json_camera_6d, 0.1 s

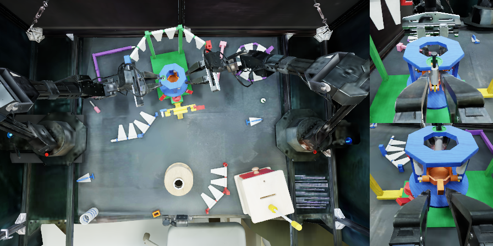R 8 -164 785, -92 24 30, -22 -97 8, 21. L -80 -152 757, 97 -19 17, 21 97 -8, 11. Camera 857, 2 -9 -100
{"right": {"position": [0.008, -0.164, 0.785], "rotation": [-0.315, -0.009, -0.949, -0.225, -0.971, 0.083], "gripper": 0.021}, "left": {"position": [-0.080, -0.152, 0.757], "rotation": [0.154, -0.113, -0.981, 0.209, 0.975, -0.080], "gripper": 0.011}}

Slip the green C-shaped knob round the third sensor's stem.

{"right": {"position": [0.026, -0.172, 0.777], "rotation": [-0.313, -0.011, -0.950, -0.209, -0.975, 0.080], "gripper": 0.021}, "left": {"position": [-0.080, -0.152, 0.757], "rotation": [0.153, -0.114, -0.982, 0.209, 0.975, -0.081], "gripper": 0.000}}
